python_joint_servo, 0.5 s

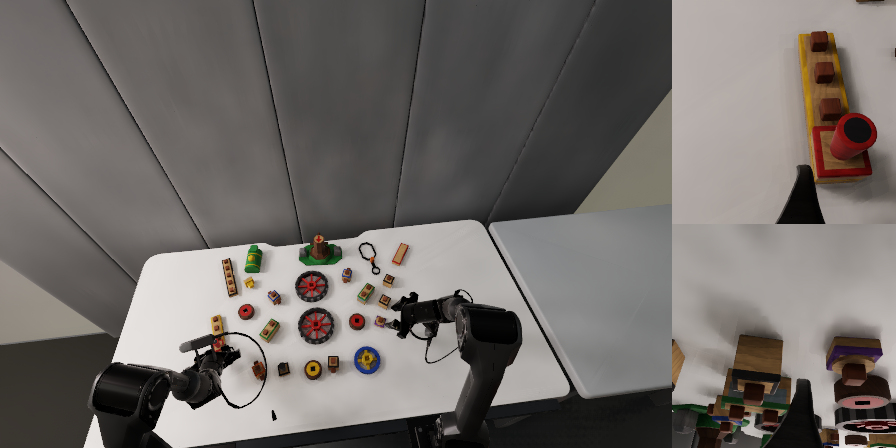R joints -13 110 -44 71 39 43, 340 -239 53, 30 51 -81, -87 48 -3, 54. L joints -16 96 -14 -39 -40 10, 290 295 57, 68 19 -71, 26 -97 0, 45. Camera -75 -47 1007, 65 -4 -76, -9 -100 -3
right.servo_j([-0.230, 1.926, -0.773, 1.239, 0.689, 0.754])
right.gripper.move(0.054)
left.servo_j([-0.276, 1.678, -0.252, -0.684, -0.694, 0.179])
left.gripper.move(0.045)

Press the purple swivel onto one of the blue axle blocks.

right.servo_j([-0.229, 1.943, -0.774, 1.246, 0.718, 0.752])
right.gripper.move(0.053)
left.gripper.move(0.046)
